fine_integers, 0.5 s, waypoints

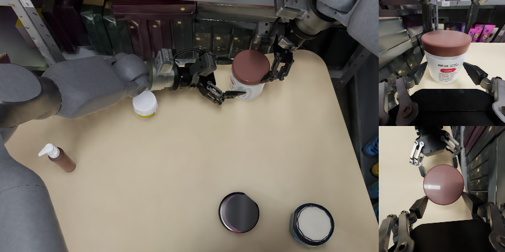R 602 -25 96, -5 33 -94, 98 18 1, 82. L 592 17 50, 29 -90 -32, -95 -31 -1, 88. Camera 97 78 928, 36 5 -93, 14 -99 0
60180,-2546,9612,-18364,-21986,-3279,8167,59157,1661,4965,17036,-12437,12325,8775

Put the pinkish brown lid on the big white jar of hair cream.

59084,-2305,9444,-22554,-18361,-4037,7035,59017,1499,4953,16985,-12382,12331,8048
